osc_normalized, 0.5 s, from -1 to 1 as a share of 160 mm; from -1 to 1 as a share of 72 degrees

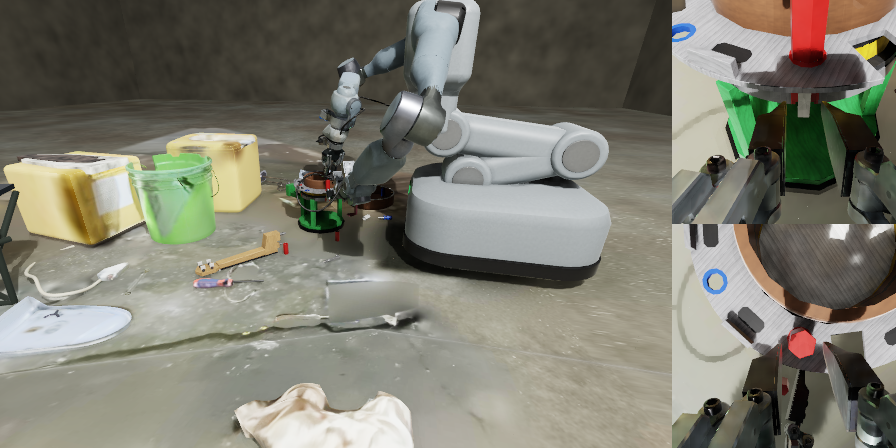R 350 16 236, 23 -16 -96, -60 -80 -1, 26. L 342 36 161, 51 -74 -44, -83 -56 -3, 20. Camera 43 1275 603, 20 -89 -40, -98 -22 0

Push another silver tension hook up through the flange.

[-0.054, 0.030, 0.480, -0.042, 0.051, 0.270, 0.33, -0.083, 0.120, 0.071, 0.002, 0.001, 0.001, 0.57]
